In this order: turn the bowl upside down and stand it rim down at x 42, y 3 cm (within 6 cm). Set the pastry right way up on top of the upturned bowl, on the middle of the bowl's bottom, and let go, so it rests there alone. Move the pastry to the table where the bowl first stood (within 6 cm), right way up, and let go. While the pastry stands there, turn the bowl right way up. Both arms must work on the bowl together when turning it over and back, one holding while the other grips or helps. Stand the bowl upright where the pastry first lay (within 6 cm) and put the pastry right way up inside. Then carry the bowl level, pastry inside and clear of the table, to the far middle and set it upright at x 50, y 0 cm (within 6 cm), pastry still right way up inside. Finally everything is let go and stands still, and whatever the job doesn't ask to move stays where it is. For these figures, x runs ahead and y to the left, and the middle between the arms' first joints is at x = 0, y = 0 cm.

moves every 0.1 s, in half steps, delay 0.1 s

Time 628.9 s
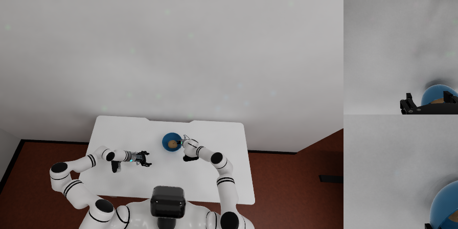C560 R520813369489588546401495486005e557704300 L467789329554583515473500596062e389691286

R498514498
R500504502500502502532
R498502502500502502532
R500500502500502500525
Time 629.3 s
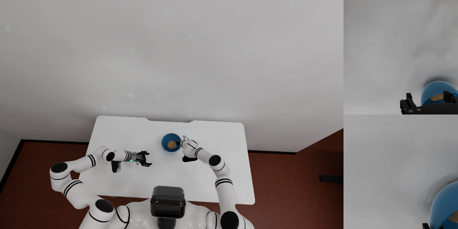C560 R519816369489588546401494487021e555709298 L467789329554583515473500596062e389691286

R498498504500500500507
R498498504
R498496504
hold
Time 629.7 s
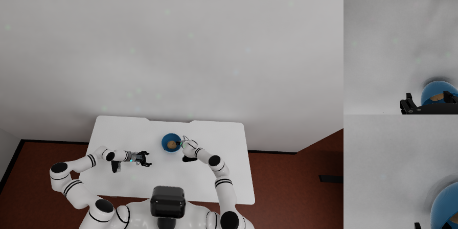C560 R519816369489588545401494488036e554709298 L467789329554583515473500596062e389691286

hold
hold
hold
R502488498
R504476496
